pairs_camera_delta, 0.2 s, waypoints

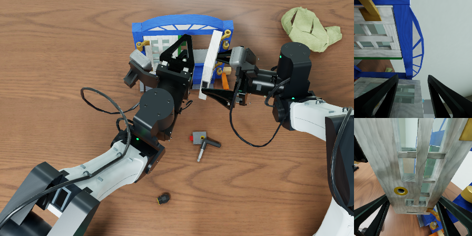R 78 -100 834, -95 -20 25, 27 -92 29, 82. L 18 -142 745, 30 -90 32, 1 -33 -94, 56. Camera 901, 0 -34 -94

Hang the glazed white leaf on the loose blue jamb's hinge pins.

R: position x=+2 y=+3 z=+15 rotation rx=-1.1 ry=+0.4 rz=+0.4 grip=-41 | L: position x=+0 y=+0 z=+0 rotation rx=-0.1 ry=+0.1 rz=-0.1 grip=-1
